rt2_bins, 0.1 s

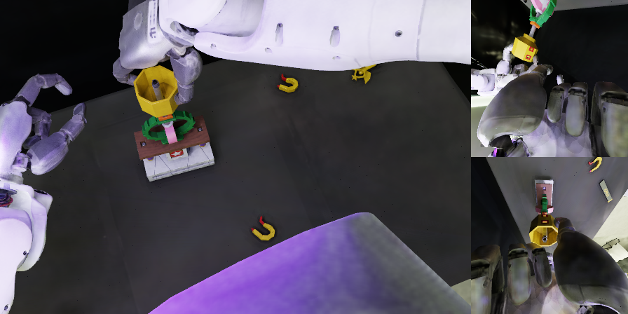R 533 6 258, 1 0 -100, -76 -65 -1, 57, tips -36 -62 204, -33 -130 202, -14 -76 99, 6 -79 90, 22 -88 79. L 563 132 250, 44 -77 -46, 89 34 29, 21, tips -43 81 195, -40 109 194, -18 73 100, 1 74 93, 22 80 85. Camera 187 29 789, 35 -14 -93, -37 -93 0

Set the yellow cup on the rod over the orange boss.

0 128 128 126 128 128 128 215 128 128 128 128 128 128 128 128 128 128 128 128 128 128 128 128 128 128 128 128 128 192 128 128 128 128 128 128 128 128 128 128 128 128 128 128 128
